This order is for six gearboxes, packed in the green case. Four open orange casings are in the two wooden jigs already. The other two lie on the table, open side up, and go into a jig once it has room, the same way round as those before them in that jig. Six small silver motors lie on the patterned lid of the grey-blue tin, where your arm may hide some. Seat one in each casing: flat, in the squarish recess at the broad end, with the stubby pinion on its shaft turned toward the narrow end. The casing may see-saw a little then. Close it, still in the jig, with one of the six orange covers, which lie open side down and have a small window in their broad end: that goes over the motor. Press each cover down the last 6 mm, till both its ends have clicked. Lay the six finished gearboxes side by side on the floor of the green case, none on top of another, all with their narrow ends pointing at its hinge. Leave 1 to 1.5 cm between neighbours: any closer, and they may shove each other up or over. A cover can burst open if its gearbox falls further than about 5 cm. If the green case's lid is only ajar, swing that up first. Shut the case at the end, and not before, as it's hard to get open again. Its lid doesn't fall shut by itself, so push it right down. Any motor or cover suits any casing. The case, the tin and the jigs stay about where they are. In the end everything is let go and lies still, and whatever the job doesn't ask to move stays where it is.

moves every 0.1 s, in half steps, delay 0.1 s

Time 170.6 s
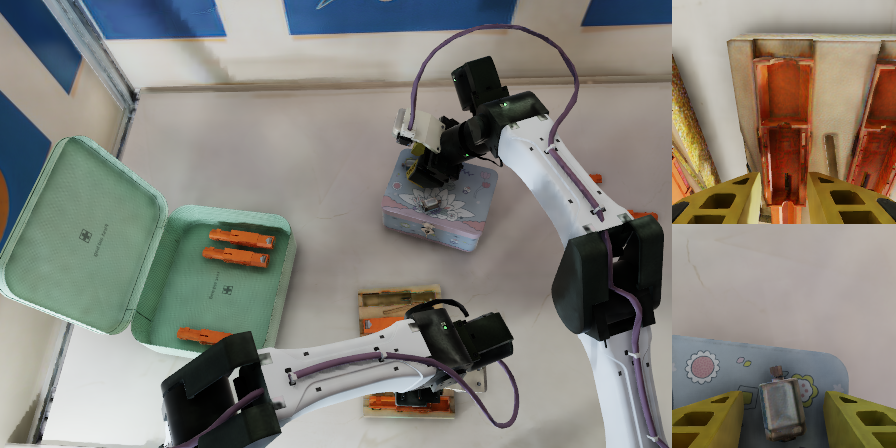C562 R511696376440577523527493596039 L505709290492599510494509401022

R500496500 L502498500484502495490
R500494500 L502498500486502495490
R498494502 L504496502486502497490
R498496502 L502496502492502499490
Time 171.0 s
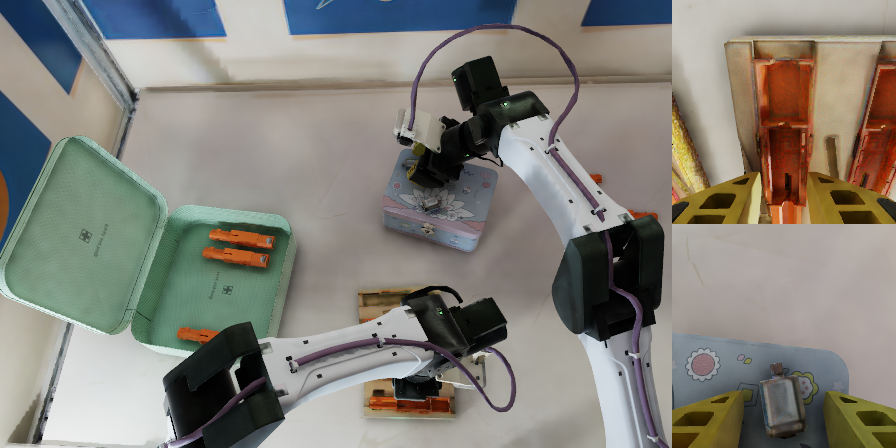C562 R512696376441577522527493596039 L505710290494600501494501400022

R498496502 L502496500
R498494502 L502494502
R496496502 L502494502
R496496502 L502494502
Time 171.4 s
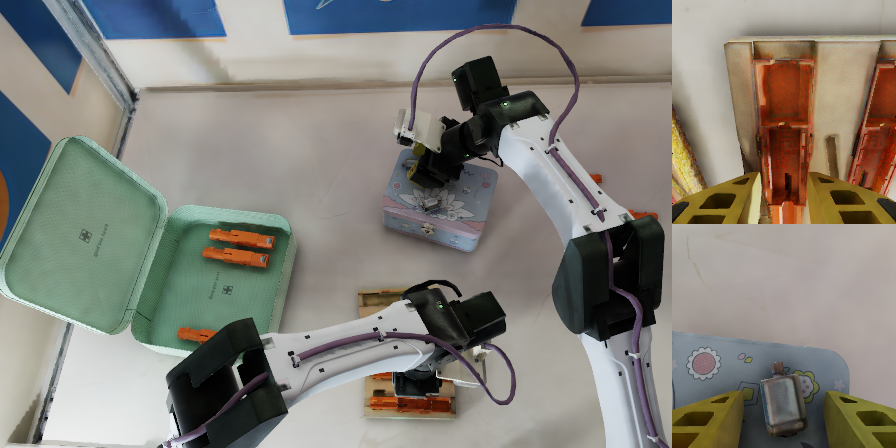C562 R512696376441577522527493596039 L505710290494600499494499400022

R498496502 L500494502
R498496502 L500496502
R498496502 L500496502
R498498500 L500496502
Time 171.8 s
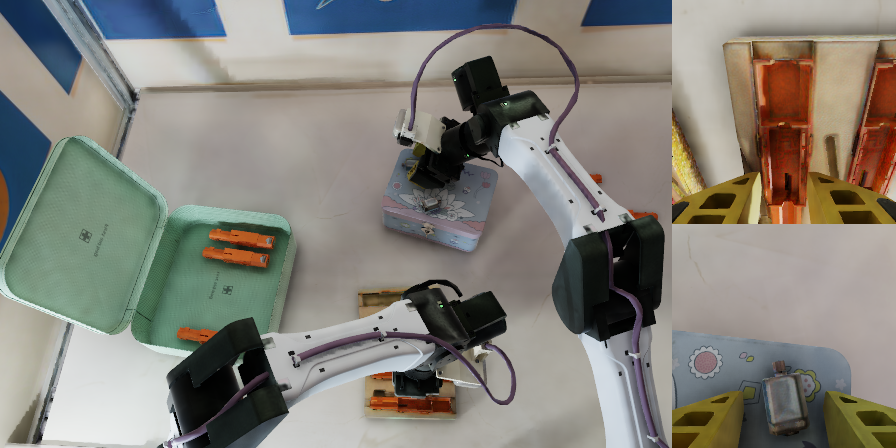C562 R512696376441578522527493596039 L505710290494600499493499400022

R498496502 L500496502
R498496500 L500496502
R498496500 L500496502
R498496500 L500496502
R498498500 L500496502
R498496502
R498496500
R498498502
R498498500
hold
R498498500
R498498502
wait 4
R498498500502498502474 L500498502500498498514
R498498502502498502474 L500498502500498498507
R498498500502498502486
R498498500500498502494
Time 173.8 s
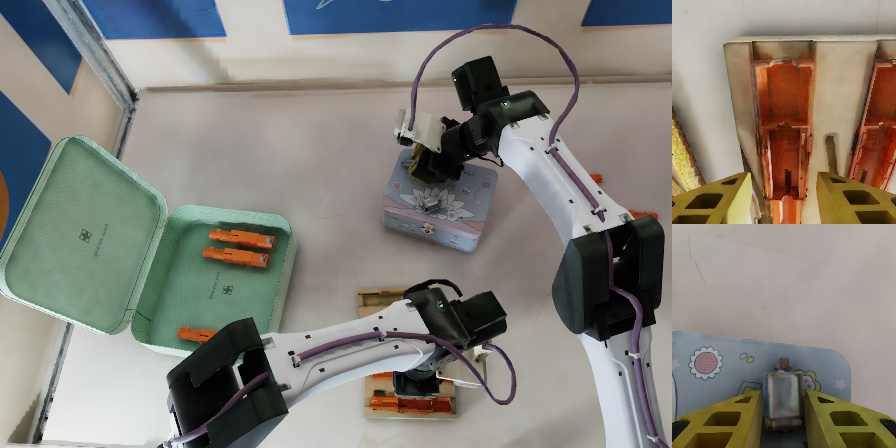C562 R512696376441577522527494596019 L505710290494600499493499400029

R498498500500498502494
R500498500500498502494
R500500502502500500504
hold
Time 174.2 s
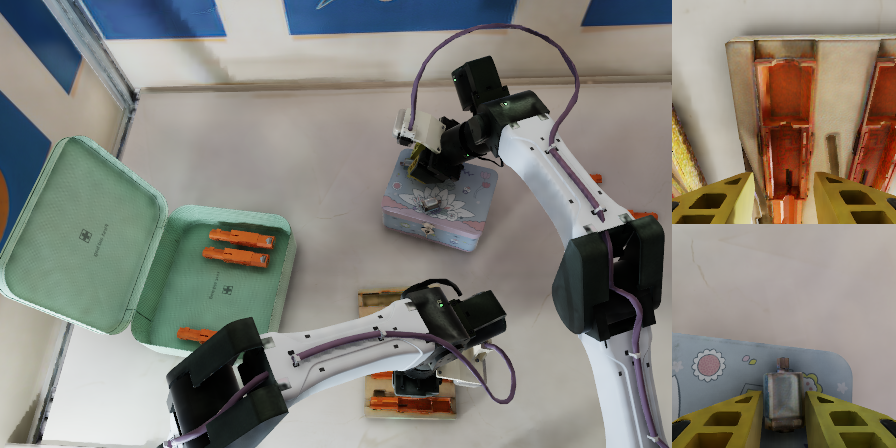C562 R511696376440577522526494596019 L505710290494600499493499400029

hold
L500498498
L500496498
L498482496500500500500
